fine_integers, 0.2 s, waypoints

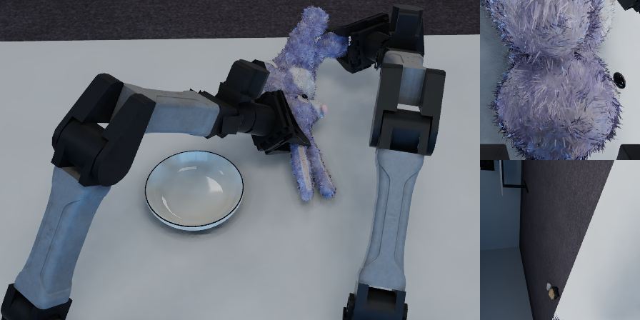R 655 -255 98, 84 41 -34, -29 -19 -94, 47. L 397 -173 47, 44 -67 -60, -8 -69 72, 23. Camera -416 -58 913, 67 0 -74, 0 -100 0
65498,-25495,9803,-17218,10219,-7706,4683,39732,-17333,4694,22667,1325,5706,2255

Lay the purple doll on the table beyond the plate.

65274,-25635,6997,-17615,10478,-7482,612,39664,-17397,5103,22626,1358,5580,1250
